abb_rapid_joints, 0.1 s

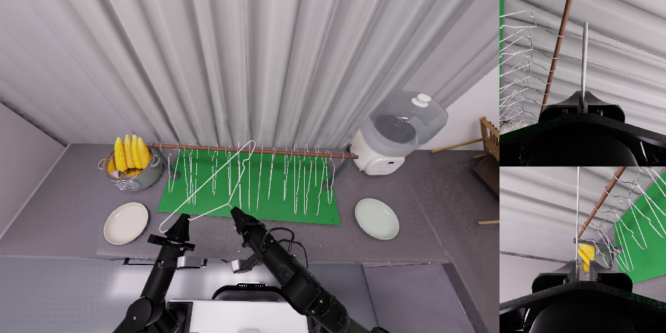R joints 54 82 -97 -22 37 -83, 293 27 395, 75 62 -23, 0 -35 -94, 16. L joints -38 52 -50 88 25 -15, 290 187 352, 97 -23 8, 0 32 95, 2. Camera 150 -9 865, 53 0 -85, 0 -100 0
T_ROB_R: MoveAbsJ [54.0,82.0,-97.0,-22.1,37.2,-83.3], vmax, fine, tool0;
T_ROB_R: g_MoveTo 16.0;
T_ROB_L: MoveAbsJ [-38.4,51.9,-50.1,88.0,24.7,-15.0], vmax, fine, tool0;
T_ROB_L: g_MoveTo 2.3;

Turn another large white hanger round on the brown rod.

T_ROB_R: MoveAbsJ [53.5,81.0,-96.9,-21.0,35.6,-83.6], vmax, fine, tool0;
T_ROB_R: g_MoveTo 0.0;
T_ROB_L: MoveAbsJ [-38.2,51.8,-49.9,88.5,24.4,-15.7], vmax, fine, tool0;
T_ROB_L: g_MoveTo 0.0;
